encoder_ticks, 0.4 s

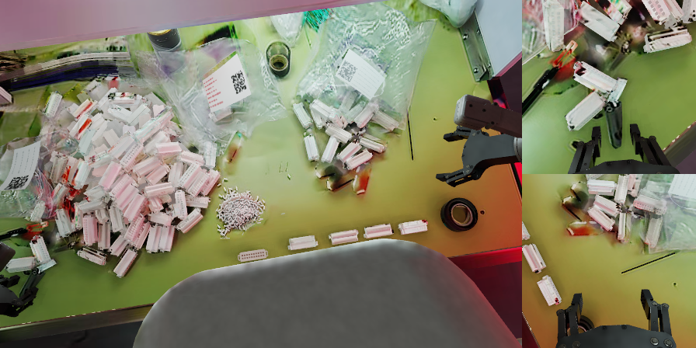R joints 32 94 -68 -106 40 10 39, 304 -338 119, 21 46 -86, 91 -42 0, 72. L joints 61 50 -36 -102 -13 22 -50, 196 476 28, 29 -23 -93, -62 -79 0, 37. Camera 117 33 889, 26 -4 -97, -15 -99 0
2411,3117,1272,839,2508,2160,2486,72,2743,2621,1641,889,1906,2300,1476,37

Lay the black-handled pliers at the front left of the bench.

2411,3117,1272,839,2508,2160,2486,72,2714,2631,1681,910,1907,2292,1491,0
